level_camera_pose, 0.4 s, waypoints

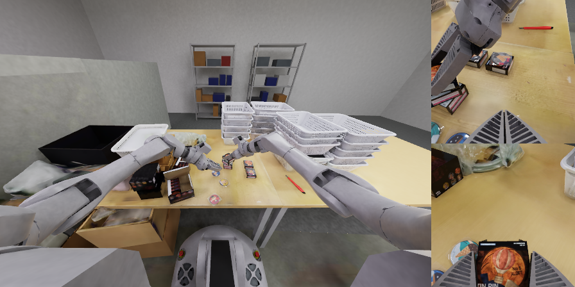R 95 559 691, -43 71 56, 79 0 61, 68. L 27 522 527, 72 66 21, 28 0 -96, 0. Base. Camera 652, 0 54 84, 100 0 0
R524640423457571556579500561068 L507630382572566521528500404000 B500500500

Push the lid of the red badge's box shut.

R524640423457571556579500561083 L506630382572566522529500404000
